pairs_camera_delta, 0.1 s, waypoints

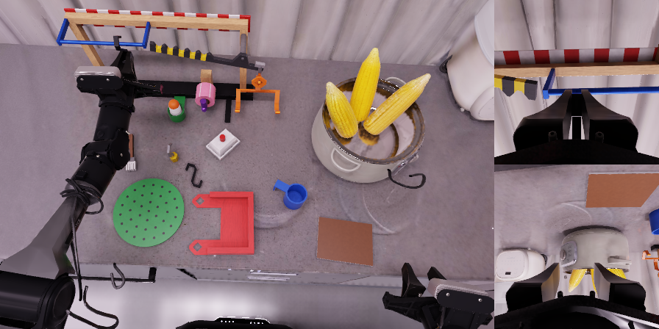R 315 199 576, 11 -51 86, -99 -15 4, 41. L -254 -222 664, 2 -93 36, -100 -3 -3, 9. Camera 772, 2 -40 -91

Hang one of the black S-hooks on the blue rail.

R: position x=+0 y=+0 z=+0 rotation rx=-0.1 ry=-0.2 rz=-0.2 | L: position x=+1 y=-8 z=+22 rotation rx=-2.5 ry=+0.5 rz=+0.1 grip=-9
